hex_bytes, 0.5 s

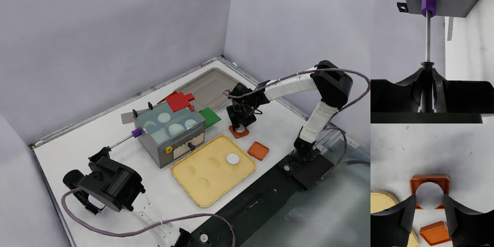R 249 869 730, -16 92 35, 92 1 40, 52. L -308 796 535, 37 3 93, 5 100 -6, 18. Camera 903, 0 76 65, 100 0 0

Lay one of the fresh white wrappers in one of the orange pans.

8078027FD800800800001800800800800800800FF6
